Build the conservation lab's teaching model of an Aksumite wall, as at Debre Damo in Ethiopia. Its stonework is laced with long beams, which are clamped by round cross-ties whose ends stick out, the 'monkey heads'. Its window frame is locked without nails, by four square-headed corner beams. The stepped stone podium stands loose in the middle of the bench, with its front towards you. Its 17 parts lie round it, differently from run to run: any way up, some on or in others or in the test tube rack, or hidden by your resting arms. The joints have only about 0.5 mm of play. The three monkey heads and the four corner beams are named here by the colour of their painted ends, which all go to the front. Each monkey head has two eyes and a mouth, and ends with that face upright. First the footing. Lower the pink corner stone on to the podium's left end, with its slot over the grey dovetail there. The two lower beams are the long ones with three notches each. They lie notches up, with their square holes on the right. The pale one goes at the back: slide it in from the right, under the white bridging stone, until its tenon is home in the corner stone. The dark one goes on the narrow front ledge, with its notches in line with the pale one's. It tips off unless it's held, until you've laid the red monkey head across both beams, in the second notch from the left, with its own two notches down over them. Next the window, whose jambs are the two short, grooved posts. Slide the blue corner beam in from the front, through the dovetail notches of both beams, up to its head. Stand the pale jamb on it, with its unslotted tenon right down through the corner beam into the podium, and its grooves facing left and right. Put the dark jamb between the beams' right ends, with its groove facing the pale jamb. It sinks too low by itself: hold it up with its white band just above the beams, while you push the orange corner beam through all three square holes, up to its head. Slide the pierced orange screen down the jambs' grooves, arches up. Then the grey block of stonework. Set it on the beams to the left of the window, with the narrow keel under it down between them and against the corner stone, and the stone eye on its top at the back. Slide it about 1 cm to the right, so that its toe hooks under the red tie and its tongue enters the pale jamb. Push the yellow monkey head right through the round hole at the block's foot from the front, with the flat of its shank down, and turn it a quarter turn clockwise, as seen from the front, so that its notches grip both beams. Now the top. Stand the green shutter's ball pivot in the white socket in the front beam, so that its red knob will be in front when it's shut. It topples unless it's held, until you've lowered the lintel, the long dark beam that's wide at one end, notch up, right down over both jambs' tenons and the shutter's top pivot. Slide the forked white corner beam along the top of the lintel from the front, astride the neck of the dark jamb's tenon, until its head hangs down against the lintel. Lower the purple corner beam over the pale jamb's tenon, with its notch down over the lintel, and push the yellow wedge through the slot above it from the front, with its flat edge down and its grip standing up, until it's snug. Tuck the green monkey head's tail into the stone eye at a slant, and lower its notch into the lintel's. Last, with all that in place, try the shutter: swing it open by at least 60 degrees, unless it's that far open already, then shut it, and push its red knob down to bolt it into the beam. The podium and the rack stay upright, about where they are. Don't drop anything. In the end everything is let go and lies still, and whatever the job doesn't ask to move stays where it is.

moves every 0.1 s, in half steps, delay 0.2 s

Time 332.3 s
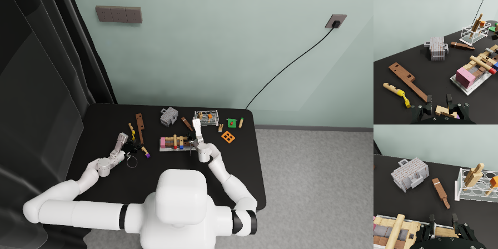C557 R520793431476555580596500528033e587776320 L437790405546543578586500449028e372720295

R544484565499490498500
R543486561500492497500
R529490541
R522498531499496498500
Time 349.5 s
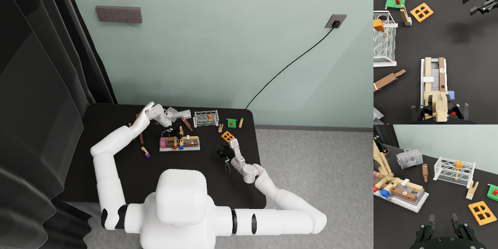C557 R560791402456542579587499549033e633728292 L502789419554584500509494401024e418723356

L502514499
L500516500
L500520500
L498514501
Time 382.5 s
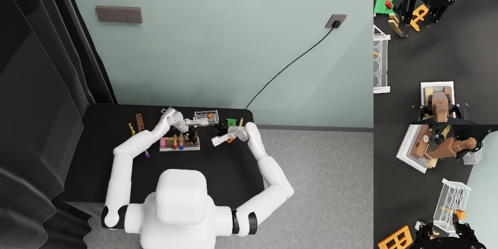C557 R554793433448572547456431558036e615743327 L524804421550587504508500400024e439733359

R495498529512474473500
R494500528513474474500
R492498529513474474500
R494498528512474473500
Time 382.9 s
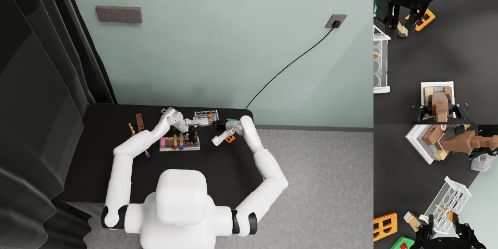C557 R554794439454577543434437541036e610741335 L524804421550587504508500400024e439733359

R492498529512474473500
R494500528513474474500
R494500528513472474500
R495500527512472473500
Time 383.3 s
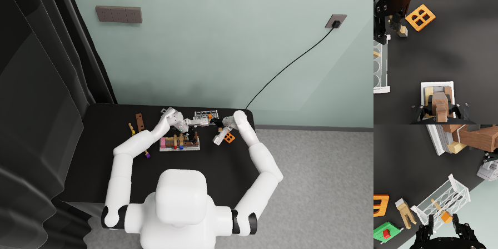C557 R553794444461582543417449522036e604738342 L524804421550587504508500400024e439733359

R493498526510474474500
R493500526510474474500
R494500528512474473500
R495500527512474473500
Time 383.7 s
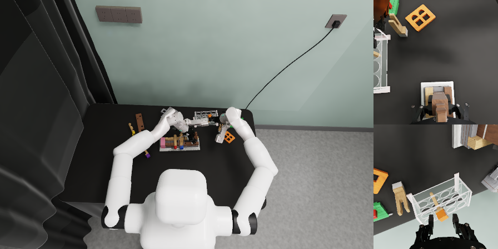C557 R551794451470585543405468498036e597733348 L524804421550587504508500400024e439733359

R496500524511476476500
R498500520508480478500
R498500517506484482500
R497500510504492492500
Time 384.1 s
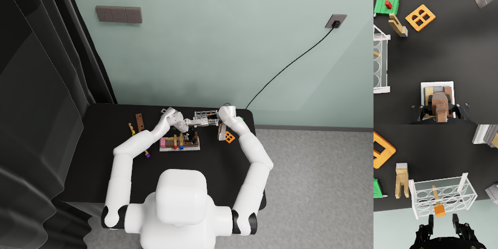C557 R551794455476586545403484481036e592730351 L524804421550587504508500400024e439733359

R499502508504492492500
R501502512506488488500e486476508
R498500514506486485500e483472511
R503498513505488483500
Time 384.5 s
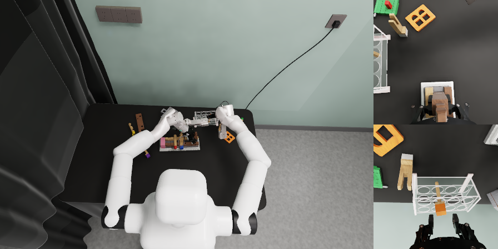C557 R550794458480586547405493471036e589727353 L524804421550587504508500400024e439733359

R501500507504494492500
hold
hold
hold
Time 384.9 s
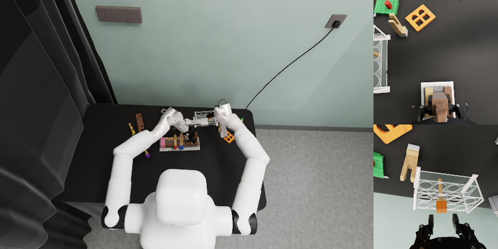C557 R550794460483586548406500466036e586724354 L524804421550587504508500400024e439733359

hold
R501514504499498498500
R499524508
R497524510
R496520508
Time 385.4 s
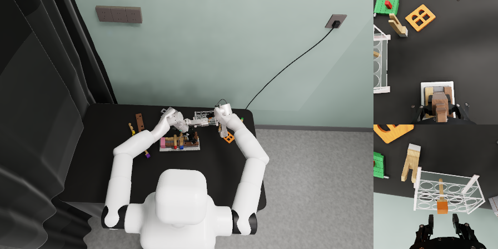C557 R550796461483586548406501465036e585724355 L524804421550587504508500400024e439733359

R498516507
R498516507
R498512504498500501500
R498512504
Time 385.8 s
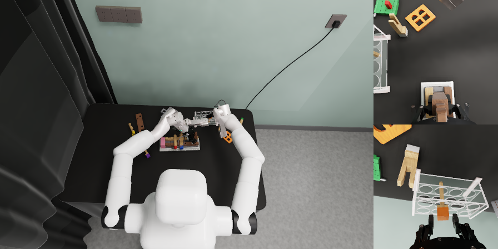C557 R549799462483586548406501465036e581726356 L524804421550587504508500400024e439733359

R499512506
R498514507
R498510504
R498504501500500500464
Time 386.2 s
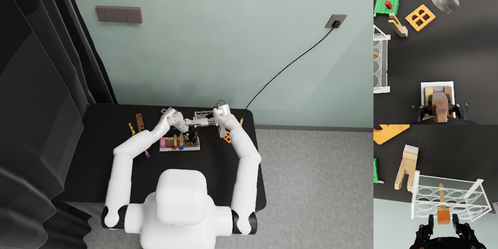C557 R549801463482586547406500465036e578727357 L524804421550587504508500400024e439733359

R500502500500500500464
R500500500500500500476
R500500500500500500479
R500500500500500500479
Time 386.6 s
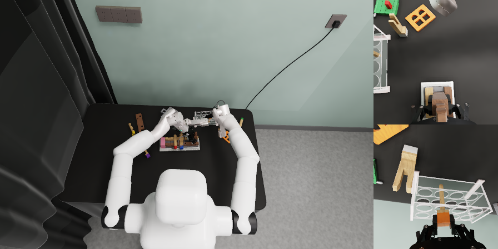C557 R549802464482586547406500465022e577727357 L524804421550587504508500400024e439733359

R500500500500500500479
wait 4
R500472500
R500446500
R500424503
R498422504
R499428498499500508490
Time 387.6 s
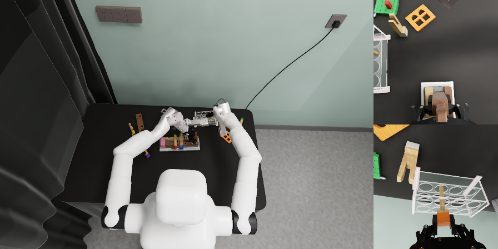C557 R549794463483587547406500465022e579723357 L524804421550587504508500400024e439733359

R499432493497500515490
R508444484491502525490
R508452478489504534490
R513458477488506537490
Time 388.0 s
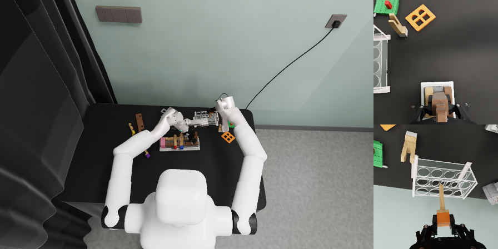C557 R548782461473586544407489465022e584718356 L524804421550587504508500400024e439733359

R515460478488508537490
R513458477488506537490e530484486
R514460476488506537490e527482489
R520468477488506533490
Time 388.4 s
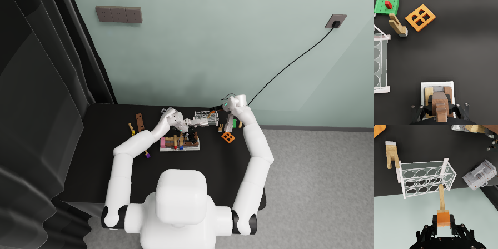C557 R549774455451579537413459471022e590717353 L524804421550587504508500400024e439733359

R519470475487506536490
R511478476487508536490
R510486474487510536490
R505496473488510537490
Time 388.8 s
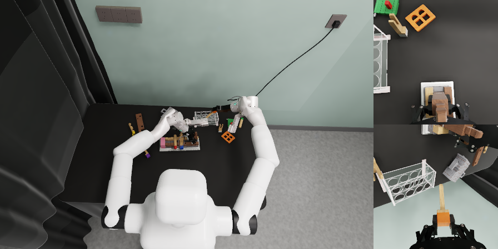C557 R552767450434567533425437479022e596717350 L524804421550587504508500400024e439733359

R503504472488510537490
R503516472488510537490e534524476
R501520472488510537490e531522475
R504534469485510532490
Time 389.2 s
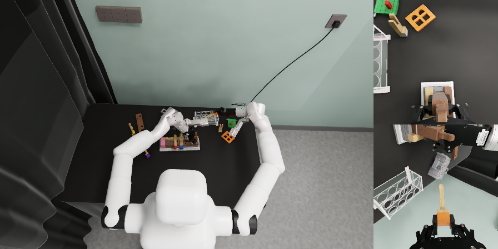C557 R551766446419548534445417489022e603722346 L524804421550587504508500400024e439733359

R502532470486512534490
R501528472487514536490
R499526470487512536490
R498526468486514534490
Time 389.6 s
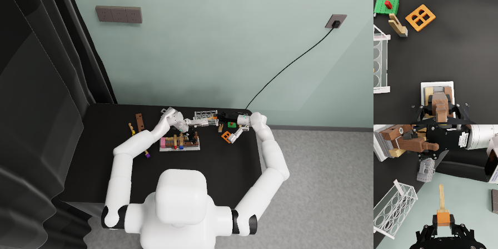C557 R552771440413530538468405501022e609728340 L524804421550587504508500400024e439733359

R498524468486516534490
R498522466488514530490
R496518470490512526490
R496512475490510520490
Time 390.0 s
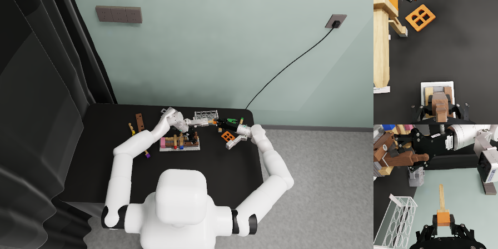C557 R552776435412513545491401512022e614734333 L524804421550587504508500400024e439733359

R498508484495506509490
R499504488496506508490
R499500488496508511490
R498506484494506512490e510496487
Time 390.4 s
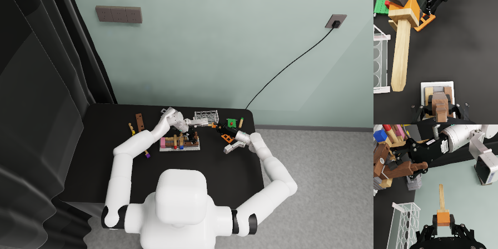C557 R551777431414506550502401517022e617737329 L524804421550587504508500400024e439733359

R498506484494506512490e509496488
R498508484493508511490
R499502488496506508490
R498504491
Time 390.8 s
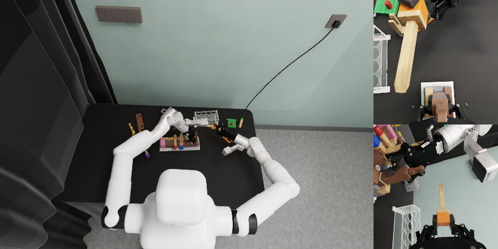C557 R551778429417501555512403520022e618737326 L524804421550587504508500400024e439733359

hold
hold
hold
R499504486493510513490
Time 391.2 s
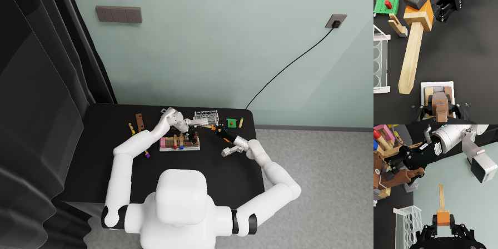C557 R551779428417501556513403521022e620737324 L524804421550587504508500400024e439733359

R496510470486518524490
R491520456482520529490
R491518456482520529490
R490516455483520526490
R493512455483522526490
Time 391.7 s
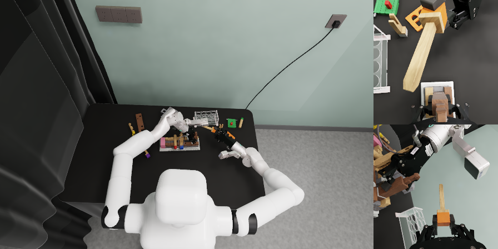C557 R550780423426492567532409526022e622738319 L524804421550587504508500400024e439733359

R491508453481522528490
R488508453481522528490
R488504453481522525490
R487502451481522525490
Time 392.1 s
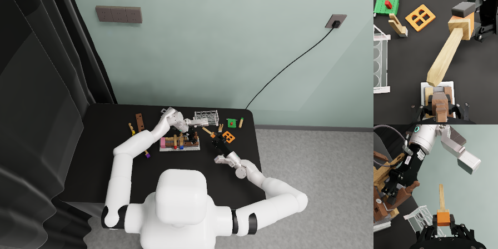C557 R550782414442488581557423529022e625739312 L524804421550587504508500400024e439733359

R490496452481524525490
R487496451479524525490
R484498451479522525490
R483498452479522525490
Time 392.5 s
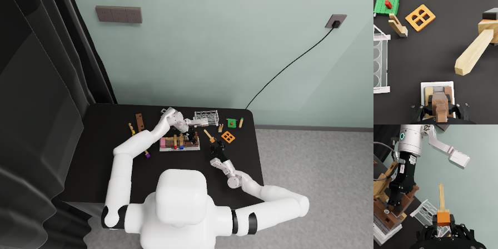C557 R548781405460491591574438526022e627740308 L524804421550587504508500400024e439733359

R481506456477522523490
R476512460477520523490
R471524467476518524490
R466532473473518524490e477550503
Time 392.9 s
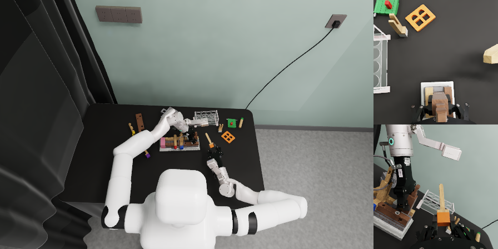C557 R546783397478502597587455521022e625743307 L524804421550587504508500400024e439733359

R460544478472516522490e471558502
R458552482470514524490
R456558483469512522490
R456556486470512521490
